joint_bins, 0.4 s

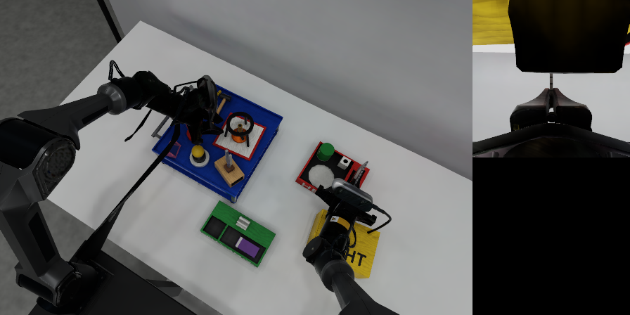R joints 24 135 -66 41 -49 -19, 520 -131 115, 95 -4 -32, 3 100 -2, 4. L joints 7 120 -80 -51 47 96, 468 236 159, 38 -55 -75, 81 58 -1, 26. Camera 167 1 835, 34 20 -92, 52 -86 0

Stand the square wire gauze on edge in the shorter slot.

128 131 127 129 126 130 0 128 128 128 128 128 128 66
